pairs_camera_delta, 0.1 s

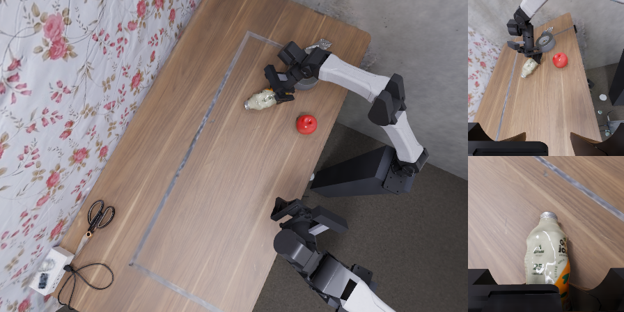R 168 -240 1021, -56 36 74, -35 -92 19, 61. L 155 145 744, 7 -69 72, 82 45 34, 72. Camera 987, 0 -18 -98

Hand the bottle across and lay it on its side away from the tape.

R: position x=+1 y=-1 z=-6 rotation rx=+0.1 ry=-0.1 rz=+0.0 grip=-4 | L: position x=+0 y=+0 z=+0 rotation rx=+0.1 ry=+0.1 rz=+0.1 grip=+1
